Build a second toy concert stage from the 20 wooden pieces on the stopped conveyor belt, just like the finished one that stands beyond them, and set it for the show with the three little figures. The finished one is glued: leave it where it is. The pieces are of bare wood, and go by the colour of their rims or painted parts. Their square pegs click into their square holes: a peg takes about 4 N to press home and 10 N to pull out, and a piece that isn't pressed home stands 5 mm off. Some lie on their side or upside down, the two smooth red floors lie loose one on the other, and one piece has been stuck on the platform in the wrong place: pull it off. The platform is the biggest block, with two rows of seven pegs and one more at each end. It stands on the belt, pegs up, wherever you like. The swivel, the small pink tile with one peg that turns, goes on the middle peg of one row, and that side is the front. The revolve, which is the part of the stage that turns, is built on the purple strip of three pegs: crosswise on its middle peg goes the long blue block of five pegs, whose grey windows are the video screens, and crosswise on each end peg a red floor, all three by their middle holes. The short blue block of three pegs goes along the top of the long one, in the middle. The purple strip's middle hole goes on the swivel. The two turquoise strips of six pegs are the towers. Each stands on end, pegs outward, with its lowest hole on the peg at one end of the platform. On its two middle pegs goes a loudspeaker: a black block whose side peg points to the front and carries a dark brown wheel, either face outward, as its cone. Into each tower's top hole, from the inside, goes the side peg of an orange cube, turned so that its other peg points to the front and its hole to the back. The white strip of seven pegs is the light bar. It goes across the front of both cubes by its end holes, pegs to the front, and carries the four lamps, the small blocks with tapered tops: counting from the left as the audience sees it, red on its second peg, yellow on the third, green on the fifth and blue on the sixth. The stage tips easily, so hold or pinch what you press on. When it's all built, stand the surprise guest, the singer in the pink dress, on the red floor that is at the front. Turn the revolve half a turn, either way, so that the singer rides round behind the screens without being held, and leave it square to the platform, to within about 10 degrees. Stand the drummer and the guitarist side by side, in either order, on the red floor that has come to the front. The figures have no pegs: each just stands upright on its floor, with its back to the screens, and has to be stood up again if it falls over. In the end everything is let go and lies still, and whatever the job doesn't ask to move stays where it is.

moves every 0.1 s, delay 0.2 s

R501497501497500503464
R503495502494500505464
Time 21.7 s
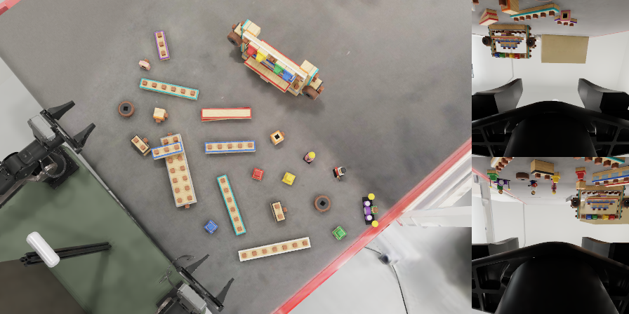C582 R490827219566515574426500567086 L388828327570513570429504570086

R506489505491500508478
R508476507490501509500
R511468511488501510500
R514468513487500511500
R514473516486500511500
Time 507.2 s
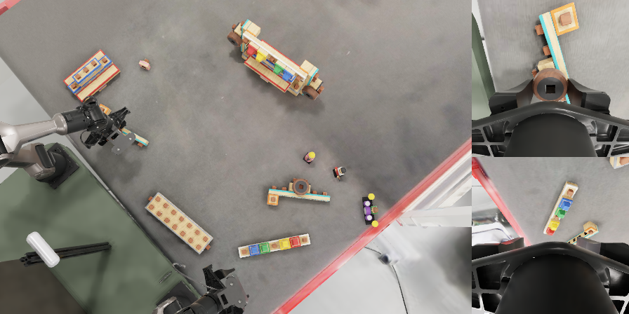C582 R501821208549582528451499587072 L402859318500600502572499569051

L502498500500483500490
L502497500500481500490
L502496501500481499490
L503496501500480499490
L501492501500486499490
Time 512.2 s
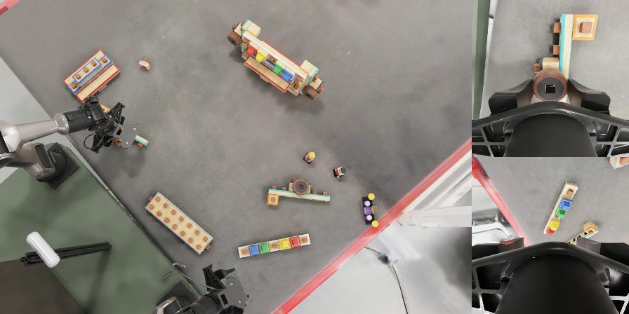C582 R501821208549582528451499587072 L402859318499600502544499590051

L499501498499493500490
L499501498499491500490
L499501498499491500490
L499501498499490500490
L499502498499490501490
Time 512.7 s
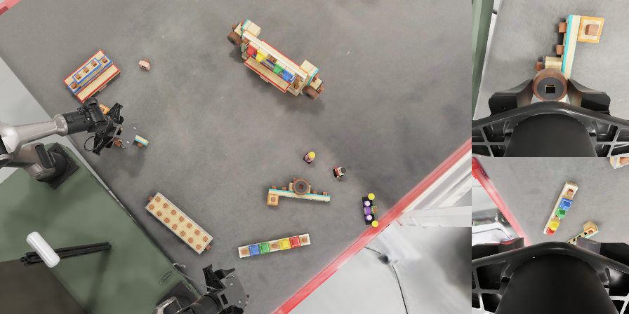C582 R501821208549582528451499587072 L402859317499600502536498593051

L499502499499490501490
L498501500499490500490
L499501500499490500490
L499502499499490501490
L499502499499493501490
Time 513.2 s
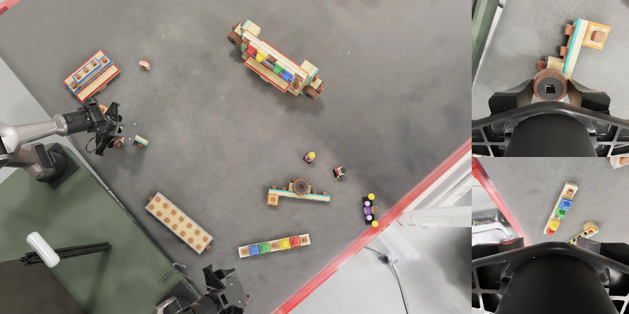C582 R501821208549582528451499587072 L402859317499600502523498597051

L499502499499496500490
hold
L499501499
L498502499
L499502499
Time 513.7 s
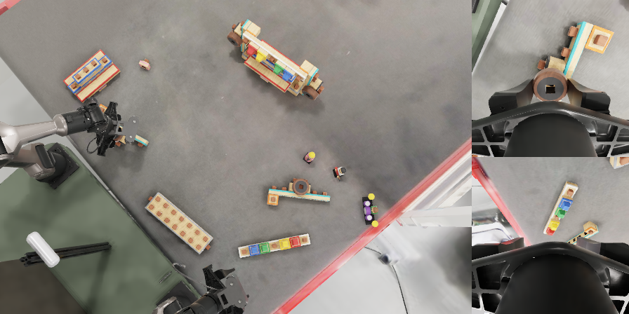C582 R501821208549582528451499587072 L402859317499600502518498598051

L499501499
L499501499
L499501499
L499501499
L499501499
L499501499
hold
L500501498500504501490
L500501497500507501490
L500501498500509501490
L500501499500510500490
L500501499500510500490
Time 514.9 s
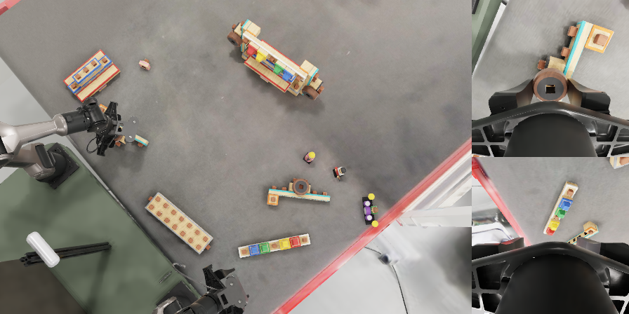C582 R501821208549582528451499587072 L402859317500600502521499598051

L500501499500510500490
L500501499500510501490
L500501499500510501490
L500501499500510501490
L501501499500510500490
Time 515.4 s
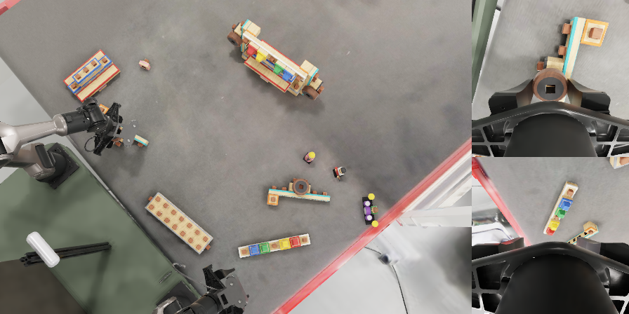C582 R501821208549582528451499587072 L402859317500600501534499594051

L501501499500510500490
L501501499500510500490
L500501499500510501490
L500501499500510501490
L500501499500510501490
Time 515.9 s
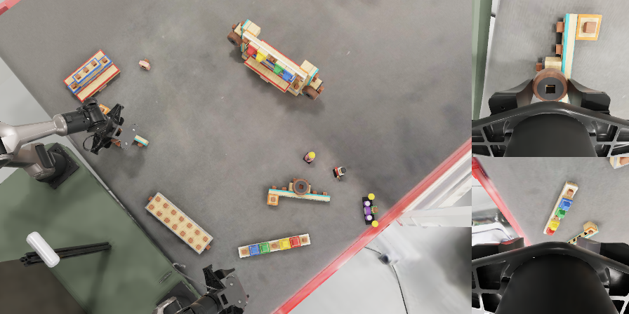C582 R501821208549582528451499587072 L402859317500600501546499589051

L501501499500511500490
L501501500500511500490
L501501500500511500490
L501501499500510501490
L501501499500510501490
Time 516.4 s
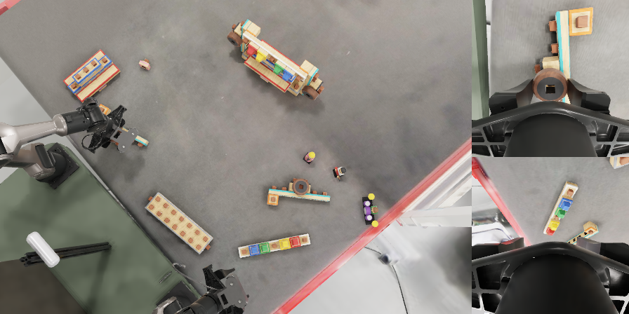C582 R501821208549582528451499587072 L402859317500600501558499582051

L501501499500510500490
L501501500500510500490
L501501500500510500490
L501501499500510501490
L501501499500507500490
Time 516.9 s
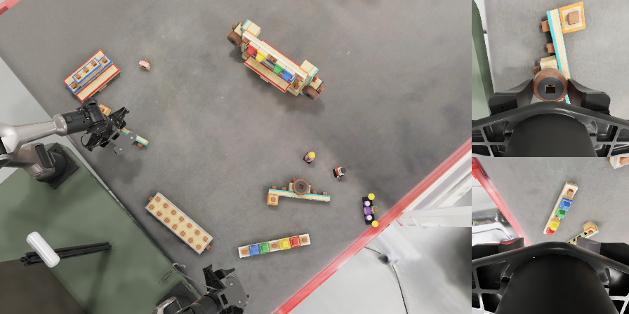C582 R501821208549582528451499587072 L402859317500600501568499574051

L501501499500504500490
hold
hold
hold
L501501500500496500490
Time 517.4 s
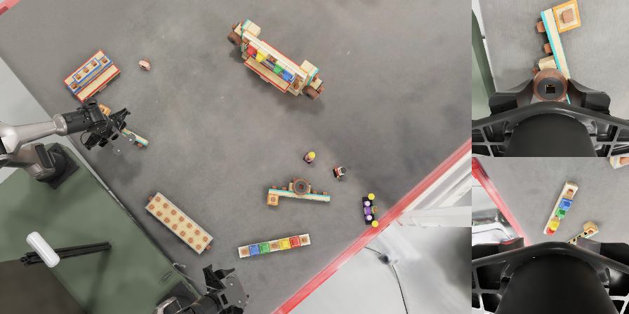C582 R501821208549582528451499587072 L402859317500600501571499570051

L501501502500491500490
L501501502500487500490
L501501503500485500490
L502502503500485500490
L502502504500485500490
L502502504500485501490
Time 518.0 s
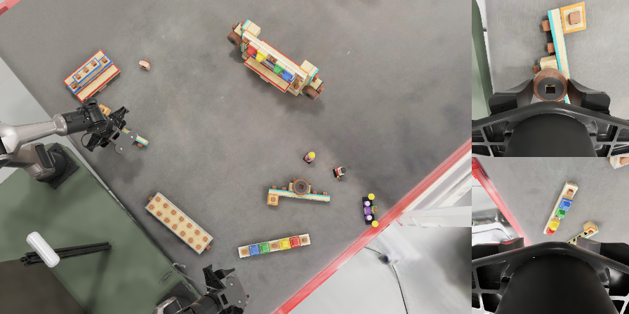C582 R501821208549582528451499587072 L402859317501600501561499579051

L502502505500485501490
L501502503500490501490
L500502501500495501490
L498502500
L497502500
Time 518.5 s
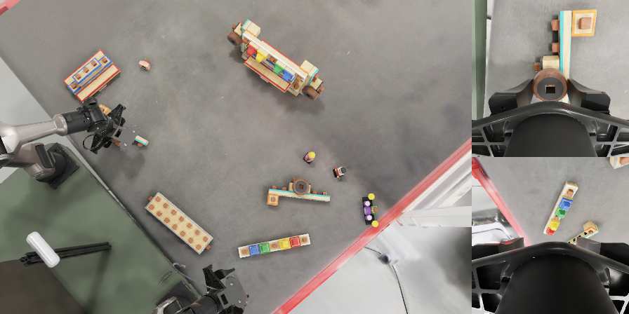C582 R501821208549582528451499587072 L403859317501600502549498587051

L495503500
L494503499
L495503501
L497503503500498501490
L499502504
L500502504
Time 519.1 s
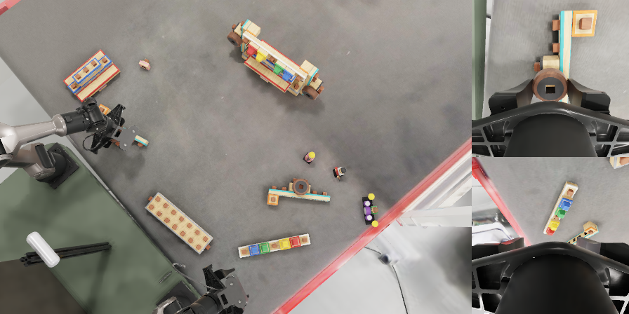C582 R501821208549582528451499587072 L403859317502600502548498588051

L501502504
L503502505
L505502506
L506502506
L506504504
L505505501
L504505501
L504505502
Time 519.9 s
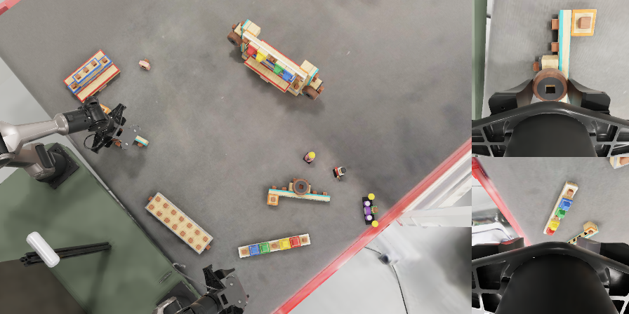C582 R501821208549582528451499587072 L403859318500600501548499588051

L504505502
L504505502
L504505501
L504505502
L504505502
L504505502
L504505502
L501504502500498501490
L498503502500497501490
L496502502500495501490
L493501502500494501490
L493501502500495501490
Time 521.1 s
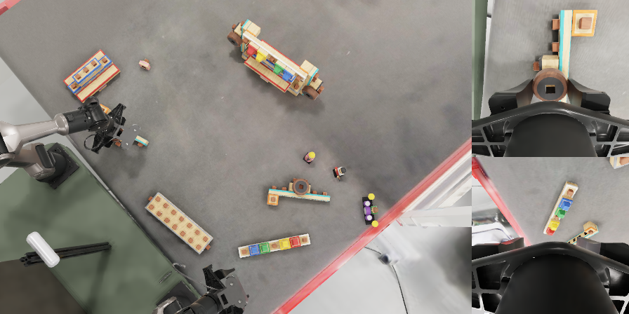C582 R501821208549582528451499587072 L403859318500600501546499589051

L494501502500493501490
L495501502500491501490
L495501502500490502490
L495501502500489502490
L496501502500489501490
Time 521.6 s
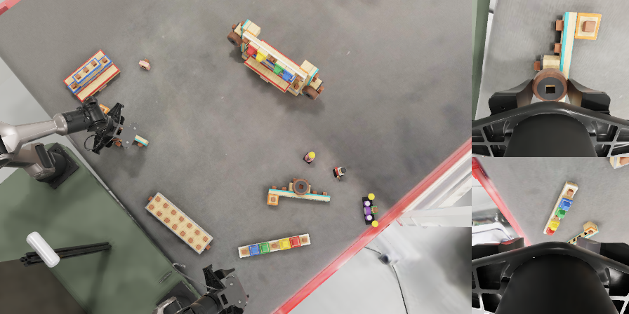C582 R501821208549582528451499587072 L403859318501600501539498592051

L496501502500489501490
L496501502500489502490
L496501502500489502490
L496501502500489501490
L496501502500489501490
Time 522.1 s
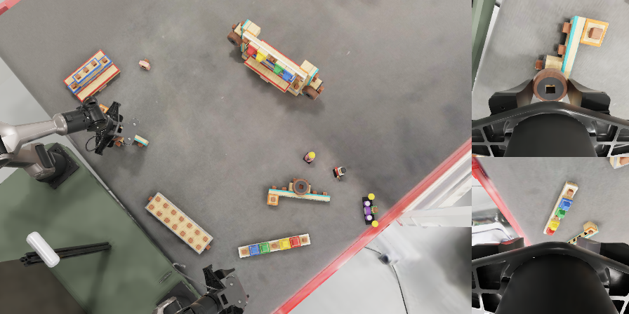C582 R501821208549582528451499587072 L403859318501600501526499596051

L497501502500492501490
L497501502500495501490
L497501502
L497501502
L497501502
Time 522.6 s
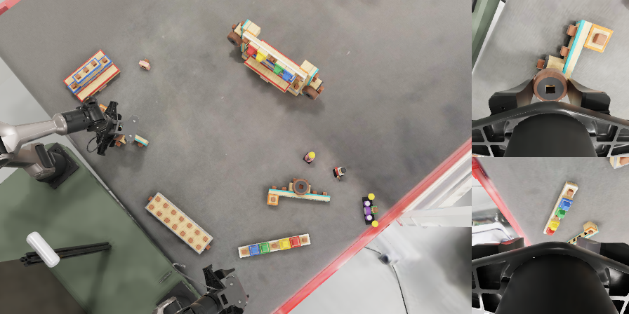C582 R501821208549582528451499587072 L403859318501600501519499598051

L497501502
L497501502
L497501502
L497501502501502501490
L498501502501506501490
L498501502501509501490
L498501502501511502490
L498501502501511502490
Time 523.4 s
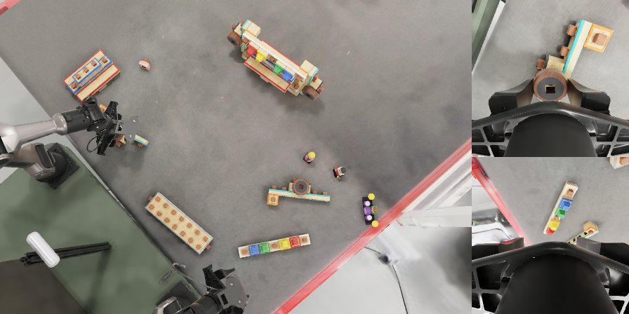C582 R501821208549582528451499587072 L403859318501600501521499598051

L498501502501510501490
L497501502501510501490
L498501502501511501490
L498501502501511502490
L498501502501511502490
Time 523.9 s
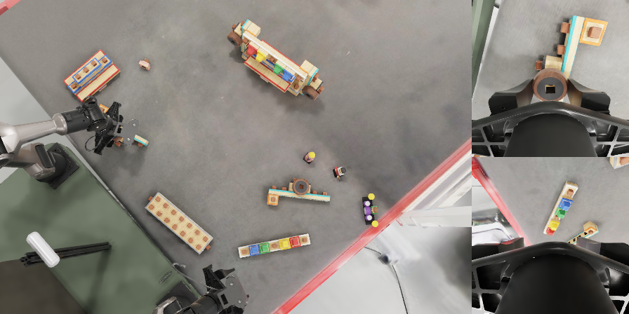C582 R501821208549582528451499587072 L403859318501600501534499594051

L498501502501511501490
L498501502501511501490
L498501502501511501490
L498501502501510501490
L498501502501510501490
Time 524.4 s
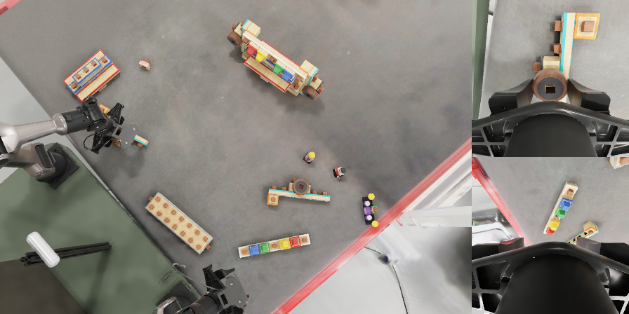C582 R501821208549582528451499587072 L403859318501600501546499589051

L498501502501510501490
L498501503501511501490
L498501503501511501490
L499500503501511501490
L499500502501512501490
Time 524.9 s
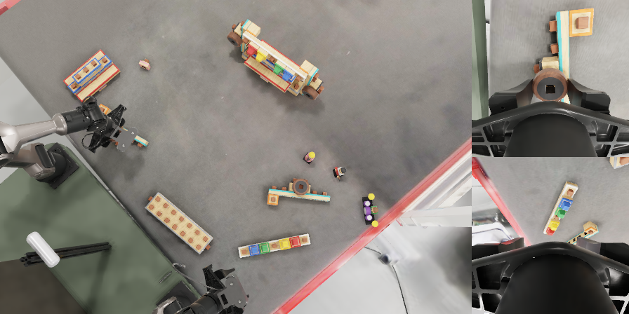C582 R501821208549582528451499587072 L402859318501600501556499583051

L500500503501512501490
L500501503501512501490
L500501503501511501490
L500501503501511501490
L500501503501508501490
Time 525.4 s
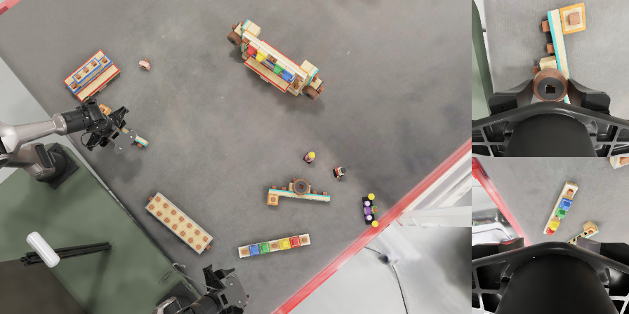C582 R501821208549582528451499587072 L402859318501600501568499574051

L500501503501505501490
L500501503
L499501503
L500501503
L500501503
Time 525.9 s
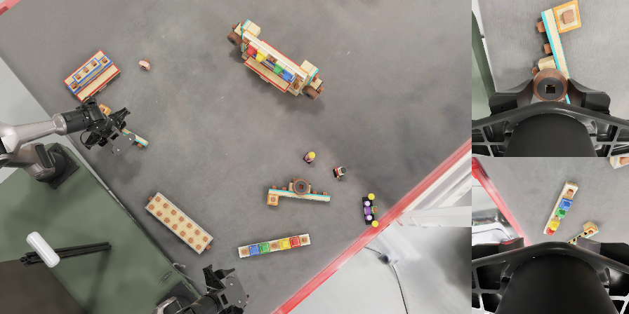C582 R501821208549582528451499587072 L402859318501600501571499570051

L500501503
L499501503
L500493501501501500490
L501485500500500500490
L504479508
L510472517
L519479529502500498490
L522491537502501498490
L521500538
L519507539503502498490
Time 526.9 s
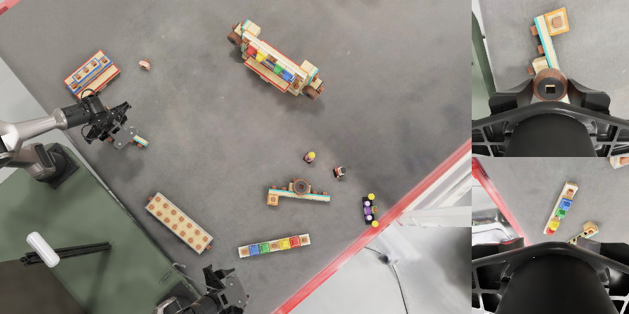C582 R501821208549582528451499587072 L405854323500600499571501570051

L518510539504501497490
L516509536504501497490
L514509530504501497490
L512508525504502497490
L511506521504502497490
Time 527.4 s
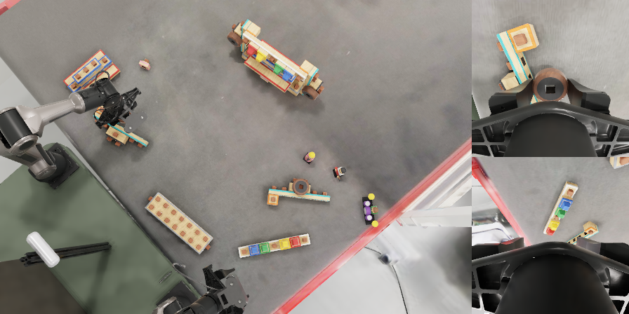C582 R501821208549582528451499587072 L409862335498600498571502570051

L510500517504502497490
L509498514504501497490
L508498512504501497490
L507498512504501497490
L507499511504501497490
